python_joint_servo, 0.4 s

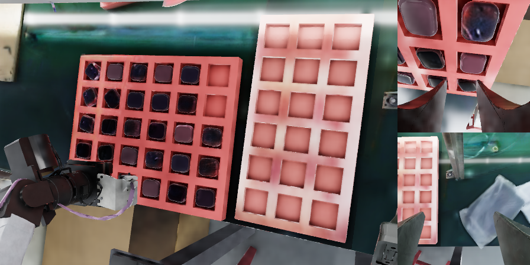R joints -17 58 74 -52 -14 -9, 269 -252 307, 82 -1 -57, -2 -100 -1, 87. L joints 28 79 46 -51 0 114, 205 352 65, 10 6 -99, -99 -6 -11, 37. Camera 319 -169 723, 1 40 -92, 12 -91 -40
right.servo_j([-0.300, 1.008, 1.286, -0.907, -0.240, -0.151])
right.gripper.move(0.087)
left.servo_j([0.492, 1.375, 0.805, -0.886, -0.004, 1.996])
left.gripper.move(0.037)

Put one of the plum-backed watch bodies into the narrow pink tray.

left.servo_j([0.516, 1.377, 0.790, -0.866, -0.004, 2.036])
left.gripper.move(0.036)
